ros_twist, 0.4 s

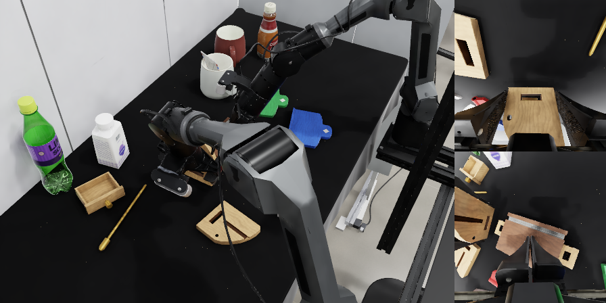R 365 -53 51, 40 36 -84, 26 -93 -27, 0. L 376 86 39, 3 -33 -94, 100 0 3, 86. Camera -2 635 787, 33 -61 -72, -88 -48 0

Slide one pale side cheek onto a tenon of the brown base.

right_twist: {linear: {x: 0.001, y: 0.000, z: -0.001}, angular: {x: 0.00, y: 0.00, z: 0.00}}
right_gripper: {position: 0.000}
left_twist: {linear: {x: 0.002, y: -0.006, z: -0.008}, angular: {x: -0.01, y: 0.01, z: 0.01}}
left_gripper: {position: 0.045}
